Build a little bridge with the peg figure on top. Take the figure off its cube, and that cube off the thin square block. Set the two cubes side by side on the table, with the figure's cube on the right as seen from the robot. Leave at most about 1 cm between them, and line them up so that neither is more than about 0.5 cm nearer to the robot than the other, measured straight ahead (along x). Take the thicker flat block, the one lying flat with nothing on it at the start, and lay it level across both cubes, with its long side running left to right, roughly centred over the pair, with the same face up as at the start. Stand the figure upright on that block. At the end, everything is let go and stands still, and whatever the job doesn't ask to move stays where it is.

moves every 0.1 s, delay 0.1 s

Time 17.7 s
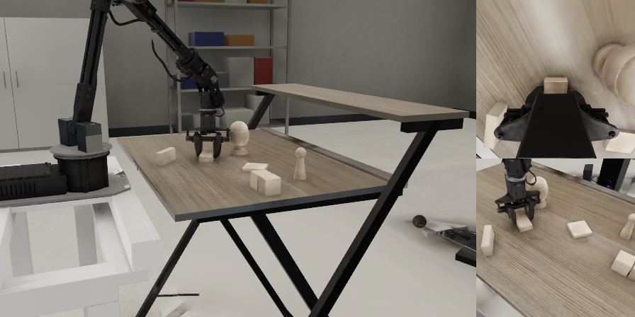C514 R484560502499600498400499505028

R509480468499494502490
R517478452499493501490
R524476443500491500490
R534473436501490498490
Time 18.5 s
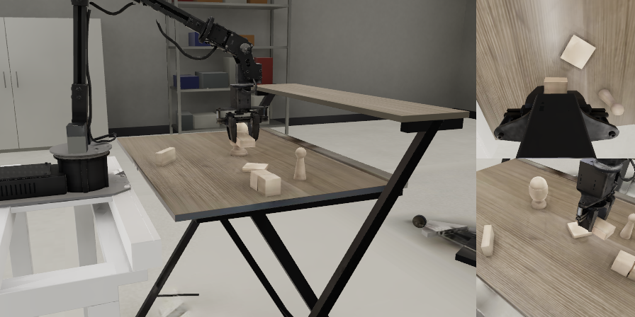C514 R507544459502600499405501468028

R529509449499494497490
R519511468499495498490
R511512483
R500513493500499501490
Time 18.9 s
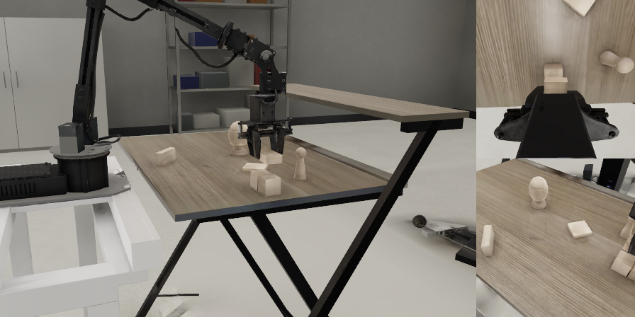C514 R514548445502600499407501463028

R495513498500499502490
R496507501
R497503503
R500500502
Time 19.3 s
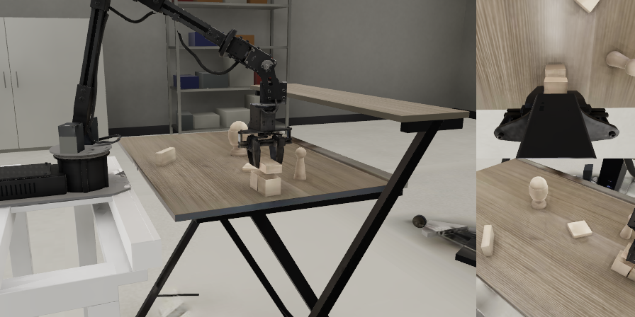C514 R514551445501600499407500463028

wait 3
R499504504
R498508508
R498509506
R499508504
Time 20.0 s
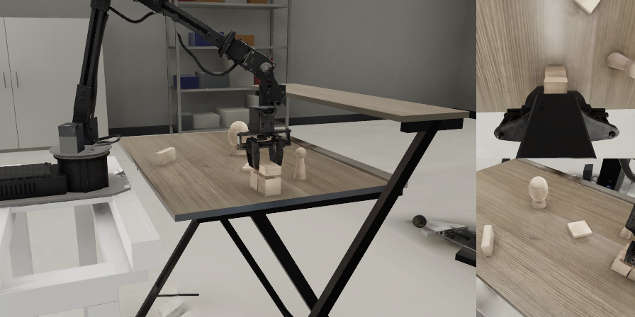C514 R513553446501600499407501463028

R500503499
R499500497
R499500497
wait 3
R500499500500500501517
R500499500500500501517
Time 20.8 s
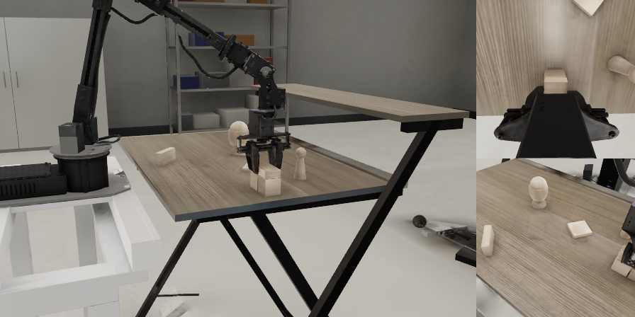C514 R513553446501600499407501463029

R500499500500500500514
hold
hold
hold
